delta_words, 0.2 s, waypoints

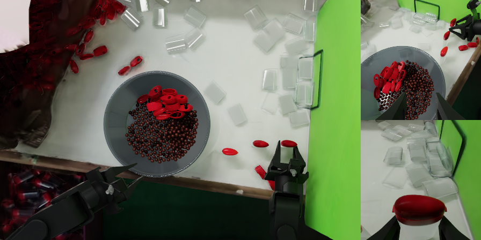R 281 1247 1, 12 38 92, 99 -2 -12, 38. L -99 1031 -56, 74 52 44, 47 7 -88, 29. Camera 1298, 0 100 6, 100 0 0

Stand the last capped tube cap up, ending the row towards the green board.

R down 3 near 1 tipaway 0 close 6 L right 0 tipleft 1 open 1
